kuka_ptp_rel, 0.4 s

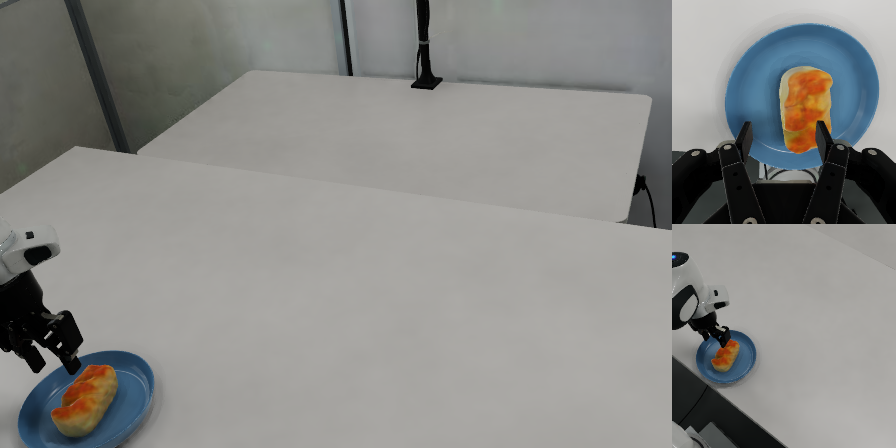R joints 9 -35 19 -159 3 125 8, 310 132 87, 3 -12 -99, 25 -96 12, 63. Camera -13 -629 731, 68 49 -55, 51 -85 -12

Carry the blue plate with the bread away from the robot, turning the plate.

PTP_REL {A1 -1.37, A2 5.69, A3 9.68, A4 6.09, A5 -3.96, A6 -4.04, A7 13.10}
GRIP(30.0)
